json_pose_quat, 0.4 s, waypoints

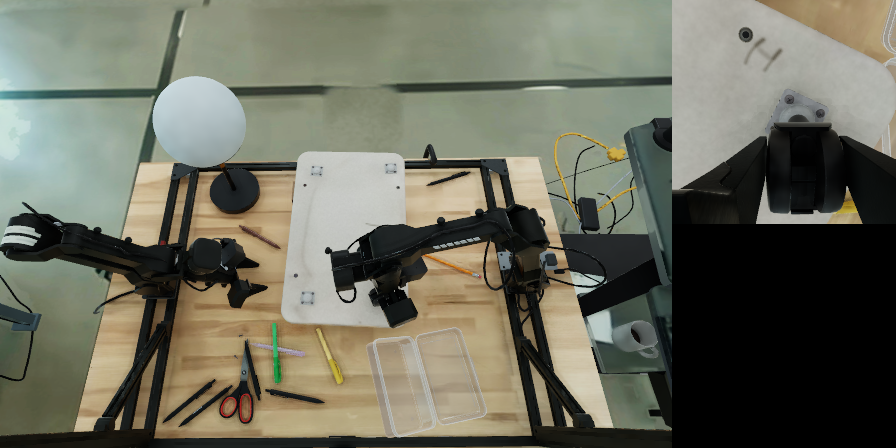R -60 -99 142, -5 -7 -100, -94 -34 8, 36. L 21 214 32, 10 -78 -62, 86 38 -35, 80. Camera -315 0 1023, 44 1 -90, -1 -100 -1
{"right": {"position": [-0.060, -0.099, 0.142], "rotation": [0.046, 0.819, -0.572, -0.001], "gripper": 0.036}, "left": {"position": [0.021, 0.214, 0.032], "rotation": [0.252, 0.427, 0.792, -0.356], "gripper": 0.080}}

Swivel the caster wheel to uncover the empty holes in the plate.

{"right": {"position": [-0.061, -0.100, 0.141], "rotation": [0.040, 0.959, -0.279, -0.010], "gripper": 0.026}}
